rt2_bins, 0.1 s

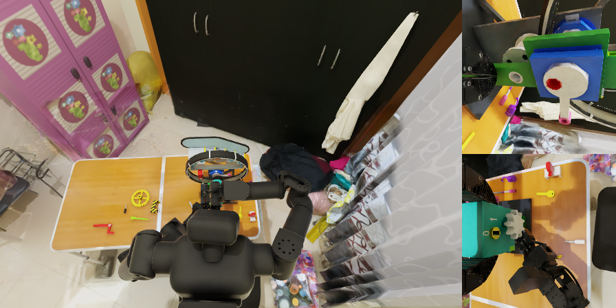R 327 20 328, 29 3 -96, -8 100 1, 68. L 419 30 106, 77 -58 -26, -60 -80 0, 0. Camera -142 -42 1521, 52 -1 -85, 2 -100 2

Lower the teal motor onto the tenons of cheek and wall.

0 138 128 128 128 128 128 189 128 128 128 128 128 128 255
